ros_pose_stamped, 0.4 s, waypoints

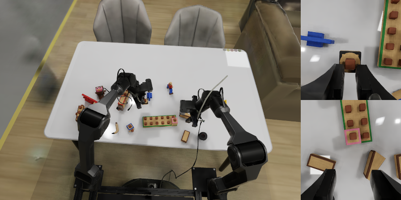R 311 -152 126, 5 26 -97, 100 -3 4, 41. L 402 90 98, 9 -28 -95, -98 -18 -4, 12. Camera -101 13 960, 51 4 -86, 7 -100 0
right_pose: {position: {x: 0.3105, y: -0.1515, z: 0.1263}, orientation: {x: -0.710, y: -0.692, z: -0.109, w: 0.075}}
right_gripper: {position: 0.0410}
left_pose: {position: {x: 0.4023, y: 0.0901, z: 0.0980}, orientation: {x: 0.757, y: -0.636, z: 0.127, w: 0.081}}
left_gripper: {position: 0.0121}

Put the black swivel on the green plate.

right_pose: {position: {x: 0.3101, y: -0.1518, z: 0.1261}, orientation: {x: -0.710, y: -0.692, z: -0.108, w: 0.075}}
right_gripper: {position: 0.0420}
left_pose: {position: {x: 0.3328, y: 0.0346, z: 0.0915}, orientation: {x: 0.751, y: -0.646, z: 0.105, w: 0.087}}
left_gripper: {position: 0.0000}
